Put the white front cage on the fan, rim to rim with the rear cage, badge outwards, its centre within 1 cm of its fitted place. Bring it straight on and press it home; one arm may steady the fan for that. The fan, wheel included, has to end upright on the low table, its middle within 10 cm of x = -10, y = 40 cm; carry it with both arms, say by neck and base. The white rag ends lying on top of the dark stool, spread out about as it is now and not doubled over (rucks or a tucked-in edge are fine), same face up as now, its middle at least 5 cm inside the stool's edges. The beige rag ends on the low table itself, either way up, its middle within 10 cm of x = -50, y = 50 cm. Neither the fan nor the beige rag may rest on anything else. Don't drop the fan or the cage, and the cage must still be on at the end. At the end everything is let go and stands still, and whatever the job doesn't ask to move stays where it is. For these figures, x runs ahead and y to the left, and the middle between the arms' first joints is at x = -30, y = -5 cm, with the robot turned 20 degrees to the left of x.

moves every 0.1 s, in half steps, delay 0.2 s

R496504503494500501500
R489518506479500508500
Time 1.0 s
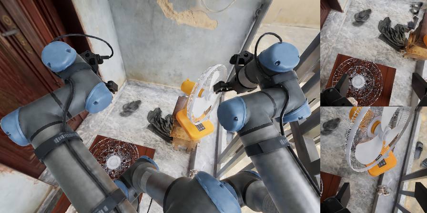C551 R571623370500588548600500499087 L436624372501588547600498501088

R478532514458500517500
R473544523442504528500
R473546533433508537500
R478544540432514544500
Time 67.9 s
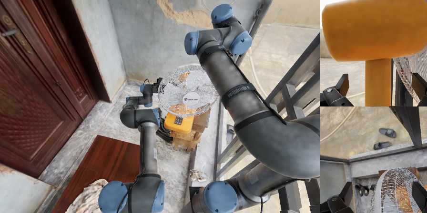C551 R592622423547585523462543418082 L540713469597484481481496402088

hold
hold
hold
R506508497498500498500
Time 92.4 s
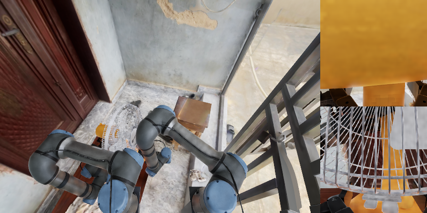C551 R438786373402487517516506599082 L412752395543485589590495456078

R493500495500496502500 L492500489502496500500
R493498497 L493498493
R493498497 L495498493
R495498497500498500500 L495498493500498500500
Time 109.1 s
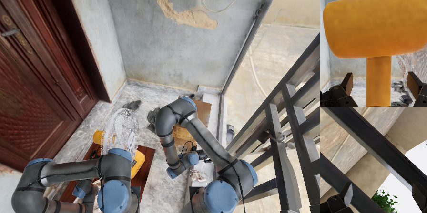C551 R610789371596516524495428569082 L400765371535493593593495465078

hold
hold
hold
hold
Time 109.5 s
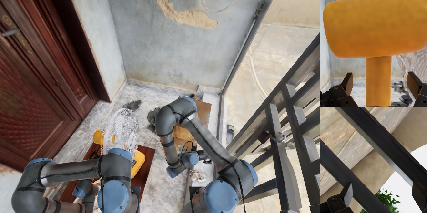C551 R610790370596518521497431572082 L400765371535493593593495465078

R498506500498500502500
R499522496495504505500
R500548488491508508500
R501576480486512511500
R496600474481514517500
R493620471475516522500
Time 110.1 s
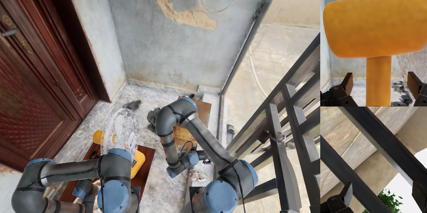C551 R610795369596522517502433574082 L400765371535493593593495465078

R489640469472516529500
R483656468469514534500
R474668468468510540500
R466674469469506544500
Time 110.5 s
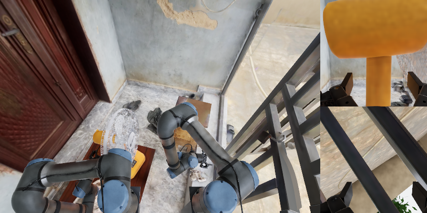C551 R608817365592538504518447583082 L400765371535493593593495465078

R461676472469500548500
R453674475472494549500
R448666480476488551500
R445656485480484552500
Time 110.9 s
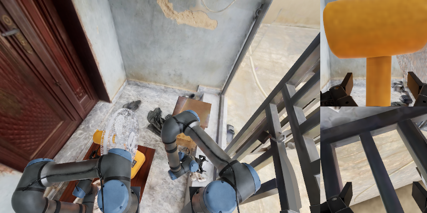C551 R602848360578562492532471590082 L400765371535493593593495465078

R445642489484482551500
R446624491487480547500
R448606494493478542500
R455586495496478535500
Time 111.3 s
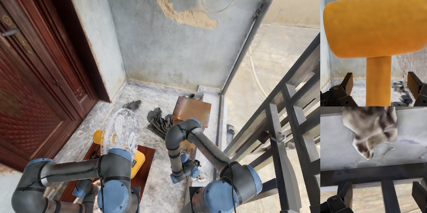C551 R591876358556583490529492595082 L400765371535493593593495465078

R463566496499480529500
R473548496499484520500
R483530497500490514500
R493514497499496506500
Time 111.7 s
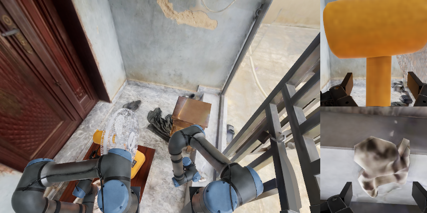C551 R583891358538592494517499599082 L400765371535493593593495465078

R499504496
R501500496
hold
hold
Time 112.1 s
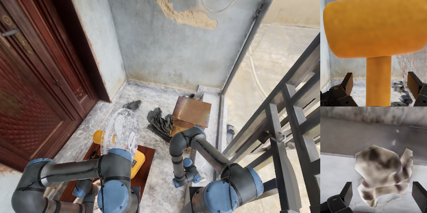C551 R582893358534594495514500599082 L400765371535493593593495465078

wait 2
L439492474495492507500
L328478415483474519500
L284470382478466524500
L358480416484478515500
L459494472495494505500
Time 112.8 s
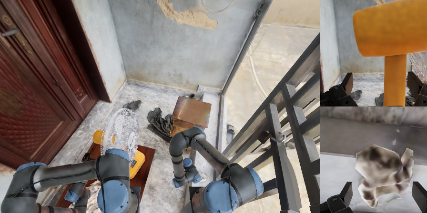C551 R582893358534594495514500599082 L382762363527500596596500473078

hold
hold
hold
hold
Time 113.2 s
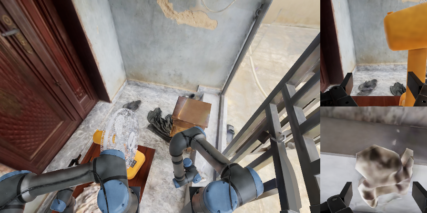C551 R582893358534594495514500599082 L371761356520506598598503479078

L498496502502498498500
L491488506503496493500
L477478510504490489500
L464468514505484483500
L448460517504478477500
L436456517505472471500
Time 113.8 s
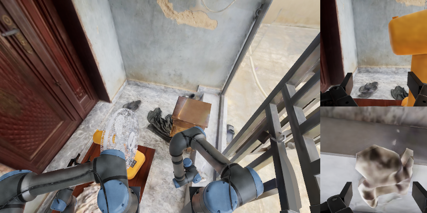C551 R582893358534594495514500599082 L369759357518504598598500482078

L424456517504468465500
L415462514504464461500
L407472511503460457500
L404488506500458453500
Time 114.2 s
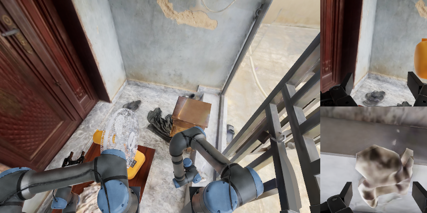C551 R582893358534594495514500599082 L356751360499499600598480501078

L402506498495456448500
L407526491491454445500
L418548481486454441500
L433568475482454440500
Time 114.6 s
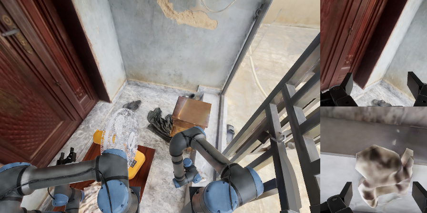C551 R582893358534594495514500599082 L341749361476502597587456522078

L452586465478456439500
L477600457471458438500
L501612447468460438500
L528616439464464439500
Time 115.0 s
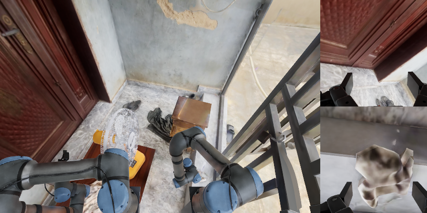C551 R582893358534594495514500599082 L328760357454526585554433550078

L554616432462468439500
L577610426458472442500
L597600423456476444500
L612586419455480447500
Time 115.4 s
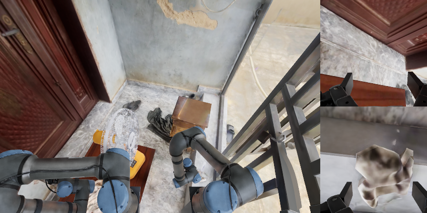C551 R582893358534594495514500599082 L333783344455565561508435576078

L622568417457484450500
L624552417458488454500
L622538419461492458500
L615524424464496463500
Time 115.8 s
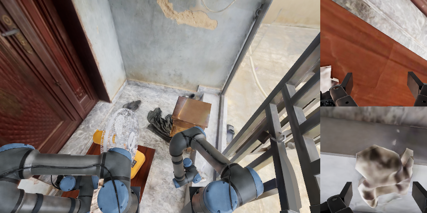C551 R582893358534594495514500599082 L354799329475591534480461590078

L604514432466498469500
L590506443471498474500
L573500451476500478500
L555496465483500485500
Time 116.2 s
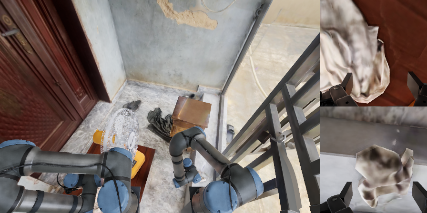C551 R582893358534594495514500599082 L374803316496599511471488595078

L533496478490500489500
L513498492
hold
hold
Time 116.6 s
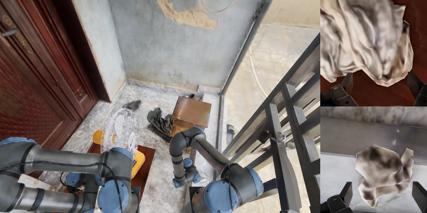C551 R582893358534594495514500599082 L384803310505600502470500595078

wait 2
R500506500 L500506498
R502510502 L500510498
R506520501 L502522498498502502486
R510524498500498498500 L502528498498502502486
R508522499 L504524499500502500486
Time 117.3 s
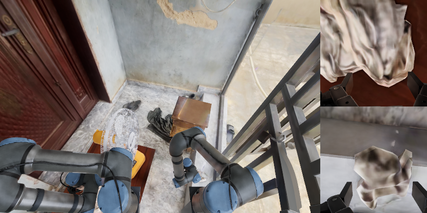C551 R582894358534594495514500599082 L383804309506600501470500595078

R508520499500498498505 L504522499500502500491
R508520497500498500505 L504522499500502500493
R510524496498498500505 L504526497500500500493
R508516497 L504518499
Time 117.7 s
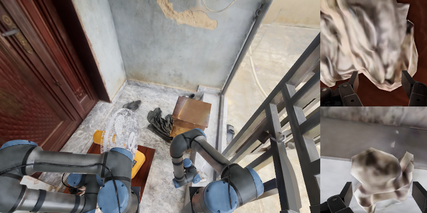C551 R583898359535594496513500599084 L384808309505600501471501596060

R508516497 L504516499
R507516495 L502516502
R509518494 L502518502
R507516495 L502518500
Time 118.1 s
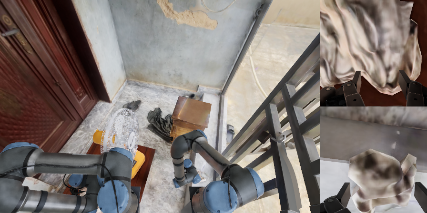C551 R584901359534594496512500599087 L384811309505600501471501596056

R509514494 L504516501
R507512495 L502512500
R507510495 L502510502
R505510495 L502510500
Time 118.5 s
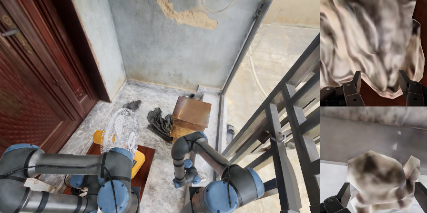C551 R585903359534594496512500599087 L384814309505600501471501596056

R505510495 L504512501
R505510495 L504510501
R507508495 L502508502
R508508497 L502508500
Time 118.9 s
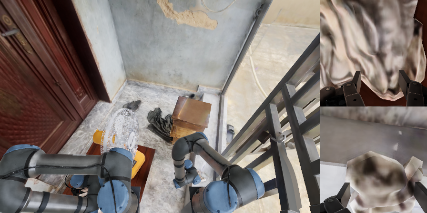C551 R585905359534594496512500599087 L384815309505600501471501596056

R505508495 L502508500
R505508495 L504508501
R505508495 L502506502
R506506497 L502508502
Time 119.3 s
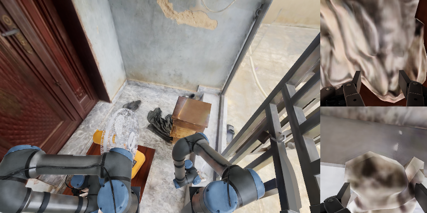C551 R586906359534594496512500599087 L384817309505600501471501596056

R505506495 L502508500
R505506495 L502508500
R505508495 L502506500
R505508495 L502506502
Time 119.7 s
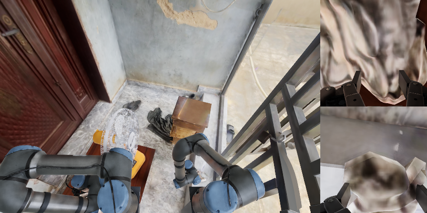C551 R586907359534594496512500599087 L384818309505600501471501596056

R505506495 L504506501
R505506495 L504508501
R503506495 L504506499
R503504495 L502504500
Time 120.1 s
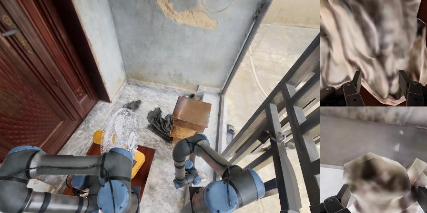C551 R586908359534594496512500599087 L384819309505600501471501596056

R503502495
R503502495
R503502495
R503502495
R503500495
R504500497
R502500498
hold
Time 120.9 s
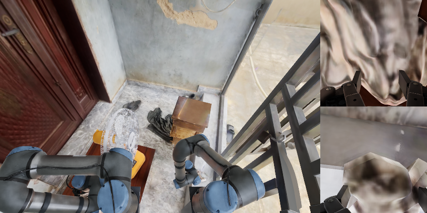C551 R587908358534594495512500599087 L384819309505600501471501596056

hold
R500500500500500500460 L500500500500500500460
R500500500500500500460 L500500500500500500460
R500500500500500500460 L500500500500500500460
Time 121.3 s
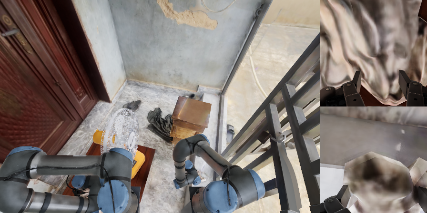C551 R587908358534594495512501599087 L384819309505600501471501596056

R500500500500500500460 L500500500500500500460
R500500500500500500460 L500500500500500500473
R500500500500500500460 L500500500500500500485
R500500500500500500460 L500500500500500500492
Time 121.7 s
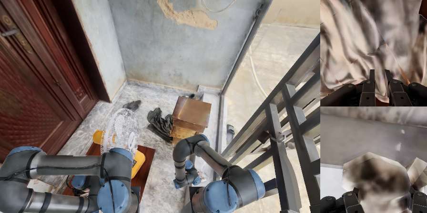C551 R587908358534594495512501599057 L384819309505600501471501596012

L500500500500500500492
L500500500500500500492
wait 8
R502494500 L498488500
R502488500 L498478500
R504468499 L494446503
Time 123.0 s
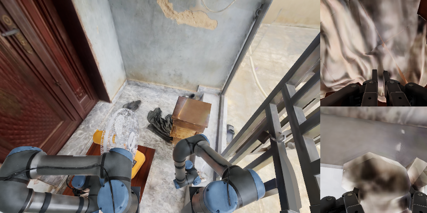C551 R587908358534594495512501599057 L384819309505600501471501596009

R504454499 L492424503498500502492
R508438499 L489396506
R508434501 L490390504
R508430501 L489382506500502502492
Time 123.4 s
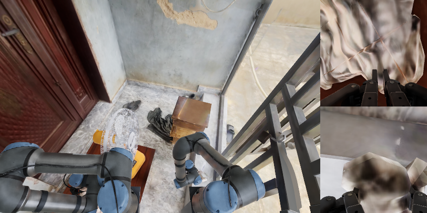C551 R587902357534594495512501599057 L384809309505600501471501596009

R508430501 L488382504
R508430499 L489380506501502504492
R508430499 L489382506
R508430499 L489382506
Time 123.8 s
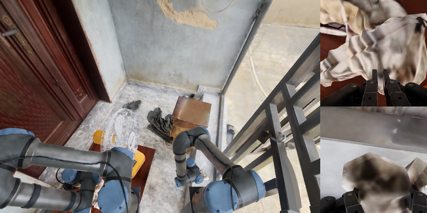C551 R589890357534594495512501599057 L382789310504600500472501596009

R508430501 L489382506498500502492
R510428498 L489380506
R508428501 L489382506
R508436499 L488392504501500504492
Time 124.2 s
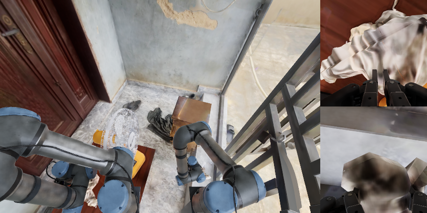C551 R590878356534594495512501599057 L380767311502600500472500596009

R506442501 L490402504
R506460499 L494430503
R504470501 L496450503
R502488502 L498478502
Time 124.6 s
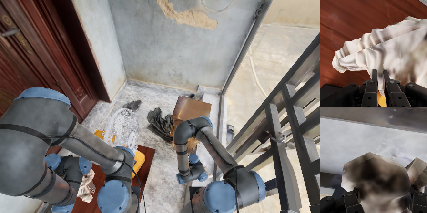C551 R591866356534594495512501599057 L378749311501600500472500596009

R500492502 L498490502
hold
hold
hold
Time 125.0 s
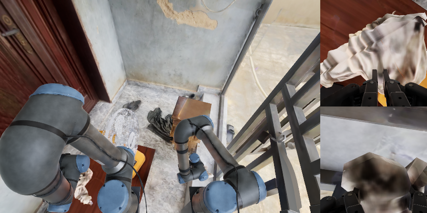C551 R592864356534594495512501599057 L377744312500600500472500596009

hold
hold
hold
hold
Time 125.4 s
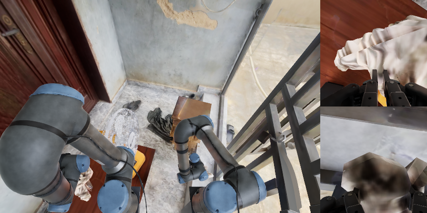C551 R592864356534594495512501599057 L377744312500600500472500596009

hold
hold
hold
hold
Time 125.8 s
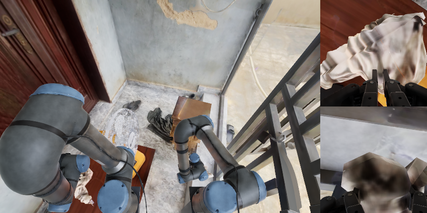C551 R592864356534594495512501599057 L377744312500600500472500596009

hold
hold
hold
hold
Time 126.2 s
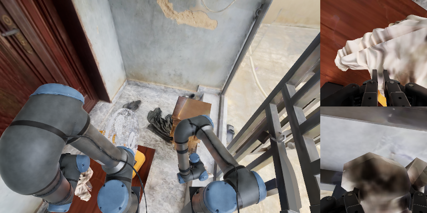C551 R592864356534594495512501599057 L377744312500600500472500596009

hold
hold
hold
hold
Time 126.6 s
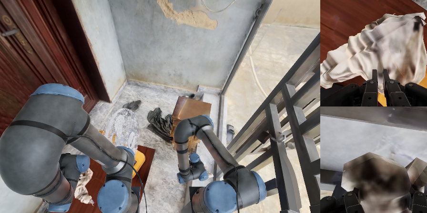C551 R592864356534594495512501599057 L377744312500600500472500596009

hold
hold
hold
hold
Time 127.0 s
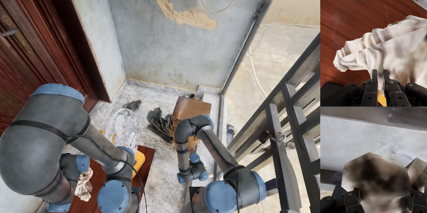C551 R592864356534594495512501599056 L377744312500600500472500596009

hold
hold
hold
hold
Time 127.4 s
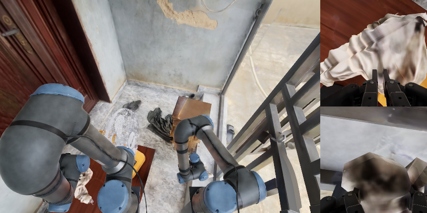C551 R592864356534594495512501599056 L377744312500600500472500596009

hold
hold
hold
hold
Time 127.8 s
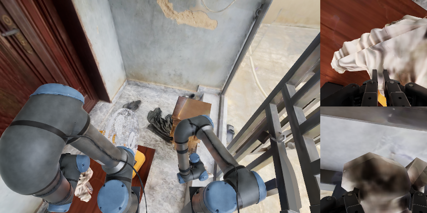C551 R592864356534594495512501599056 L377744312500600500472500596009

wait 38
L496500503
L483500509498502498492
L463502522497506496492
L443504538497510494492
L430506554499514492492
L419506572497516492492
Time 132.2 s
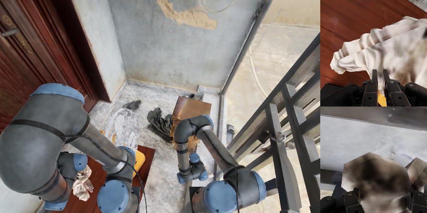C551 R592864356534594495512501599056 L373744314501600499474501597009

L411506590496518490492
L410506608494520491492
L413506624494522489492
L424508642492524489492
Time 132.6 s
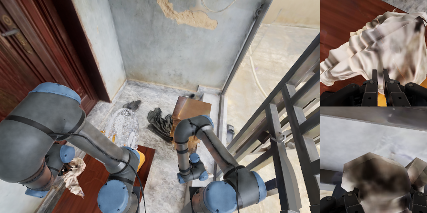C551 R592864356534594495512501599056 L359745328506600497484504599009

L434506655492524489492
L450506662490524489492
L465506666490522491492
L483506667490522491492
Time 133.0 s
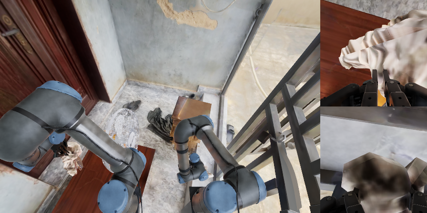C551 R592864356534594495512501599056 L345746354512599491499509600009

L497506663491522493492
L509504653491522493492
L519504637491518495492
L526504617491516495492
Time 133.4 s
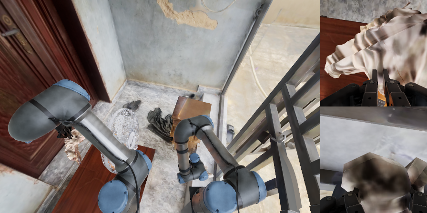C551 R592864356534594495512501599056 L342746384515597483514515598009

L526504595493512495492
L524504569495510497492
L515502542498506498492
L509504519
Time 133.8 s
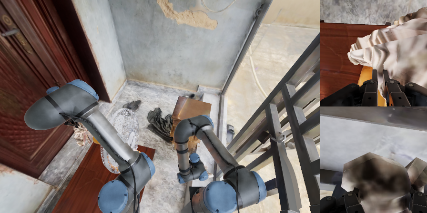C551 R592864356534594495512501599056 L346746404516596477524519595009

L501502504
hold
hold
hold
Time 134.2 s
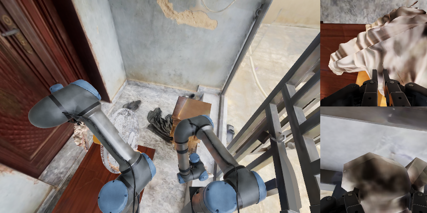C551 R592864356534594495512501599056 L347746408515596476526519595009

hold
hold
hold
L508500513
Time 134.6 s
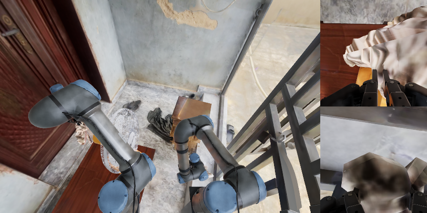C551 R592864356534594495512501599056 L347747408516596476526520595009

L532494549500506502492
L576488603505514505492
L625478654507524507492
L675472688510530509492
